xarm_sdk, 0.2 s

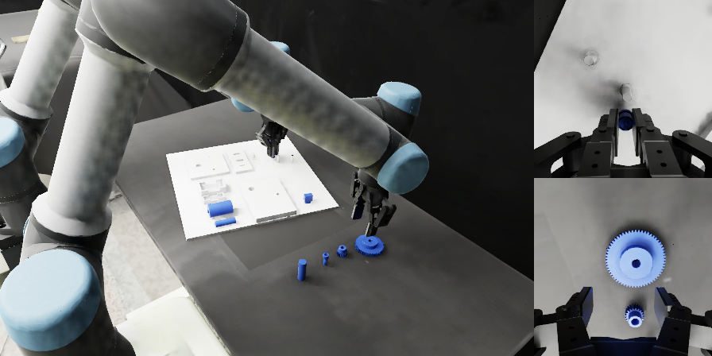R 589 -283 72, -10 3 -99, -31 -95 0, 50. L 643 116 39, -1 1 -100, -98 -21 1, 12. Camera 19 -702 660, 49 66 -57, 81 -59 0
right.set_servo_cartesian([588.9, -282.9, 71.8, 179.7, 5.8, -18.2])
right.set_gripper_position(499)
left.set_servo_cartesian([643.2, 115.8, 38.9, 179.5, 0.4, -78.1])
left.set_gripper_position(118)

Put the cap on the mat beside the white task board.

right.set_servo_cartesian([588.8, -282.9, 71.7, 179.7, 5.9, -18.2])
right.set_gripper_position(501)
left.set_servo_cartesian([642.6, 129.2, 68.7, 179.8, 0.0, -72.2])
left.set_gripper_position(1)
